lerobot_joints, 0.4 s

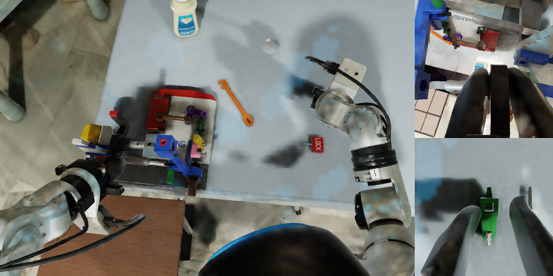R joints -39 -40 -9 15 84 48 -68, 335 -323 29, 43 -43 -79, -71 -70 0, 35. L joints -109 91 -100 -18 61 -31 -5, 309 131 139, 53 -44 -73, 41 88 -22, 12. Camera 111 33 661, 33 -11 -94, -32 -95 0
{"right_j1.pos": -38.9, "right_j2.pos": -40.0, "right_j3.pos": -8.5, "right_j4.pos": 15.3, "right_j5.pos": 83.5, "right_j6.pos": 47.7, "right_j7.pos": -68.3, "right_grip.pos": 45, "left_j1.pos": -108.8, "left_j2.pos": 90.5, "left_j3.pos": -100.4, "left_j4.pos": -18.0, "left_j5.pos": 60.6, "left_j6.pos": -30.7, "left_j7.pos": -4.6, "left_grip.pos": 15}

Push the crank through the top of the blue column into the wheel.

{"right_j1.pos": -40.6, "right_j2.pos": -40.4, "right_j3.pos": -6.3, "right_j4.pos": 21.6, "right_j5.pos": 79.7, "right_j6.pos": 45.9, "right_j7.pos": -62.1, "right_grip.pos": 45, "left_j1.pos": -108.8, "left_j2.pos": 90.5, "left_j3.pos": -100.4, "left_j4.pos": -18.0, "left_j5.pos": 60.6, "left_j6.pos": -30.7, "left_j7.pos": -4.6, "left_grip.pos": 0}
